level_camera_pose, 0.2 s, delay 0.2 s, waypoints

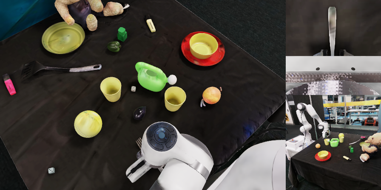R 42 741 136, -1 100 0, -78 -1 -62, 31. Camera 761, 1 89 46, 100 -1 0
R511685284499600500422499438031

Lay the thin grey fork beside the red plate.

R511686285500600500422501438032
